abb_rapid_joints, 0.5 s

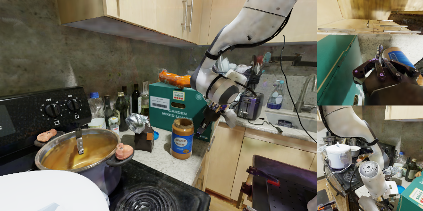R joints 14 16 -29 -143 94 169 -108, 450 -188 84, 38 -1 -93, -3 100 -3, 11. Camera 283 485 451, 50 -81 -31, -85 -53 2
MoveAbsJ [13.5,15.7,-28.6,-143.5,93.6,169.1,-107.5], vmax, fine, tool0;
g_MoveTo 10.5;

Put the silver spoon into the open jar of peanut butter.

MoveAbsJ [9.9,-7.7,-33.7,-157.4,33.1,168.2,-49.8], vmax, fine, tool0;
g_MoveTo 0.0;
